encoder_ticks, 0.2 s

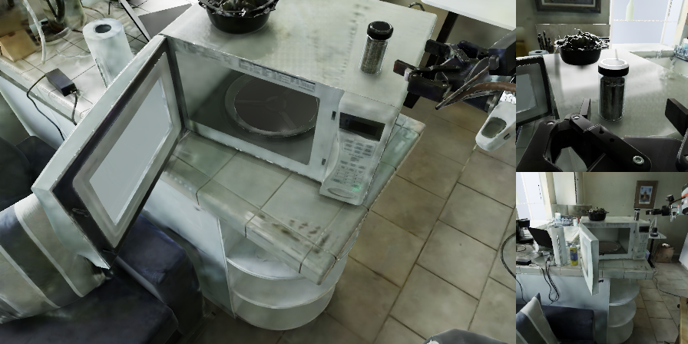R joints -49 -6 -8 -118 89 111 67, 506 -388 689, 96 23 -14, 24 -97 2, 85. Camera 117 98 1073, 56 -27 -79, -43 -90 0
1486,1977,1961,700,3055,3313,2811,85

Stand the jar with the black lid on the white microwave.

1481,1950,1956,690,3029,3294,2848,85
